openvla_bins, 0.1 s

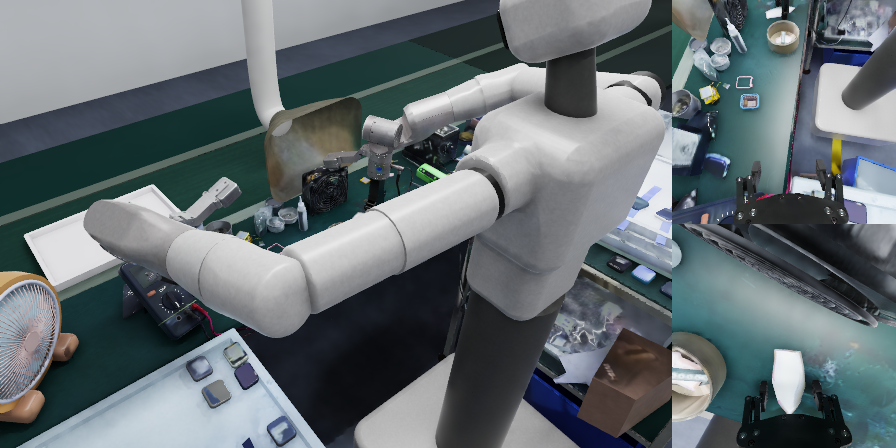R 100 -23 1347, -5 76 64, 44 -56 70, 56. L -207 95 986, 40 31 86, 75 42 -51, 70. Camera 847, 0 -78 -63

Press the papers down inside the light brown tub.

128 129 129 128 128 128 206 128 128 128 128 128 128 254
